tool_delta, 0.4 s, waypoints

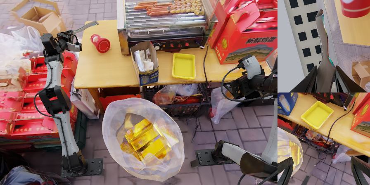R 388 576 374, -26 72 64, 88 -10 47, 97. L -421 678 780, 29 12 95, -22 97 -5, 31. Camera 816, -2 88 48, 100 2 0

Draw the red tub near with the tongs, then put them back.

R500500500500500500501 L508554507494502496469
